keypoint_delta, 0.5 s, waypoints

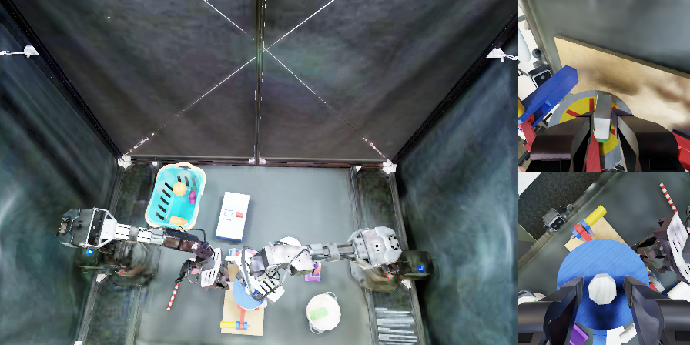R -7 953 100, -22 95 -21, -70 0 72, 41. L -88 1144 135, 41 78 -47, 5 49 87, 14. Camera 1247, 2 90 44, 100 -2 0

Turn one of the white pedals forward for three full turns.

R495513501511502502505503508 L500482478500493489501507513
